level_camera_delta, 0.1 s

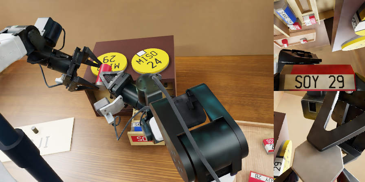R -171 458 518, -75 -10 65, -6 -97 -22, 38. L -194 452 527, 78 63 0, 18 -22 96, 75. Camera 700, -12 71 70, 99 16 0

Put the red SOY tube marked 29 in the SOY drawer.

R500500500500500500524 L501500500500501499459
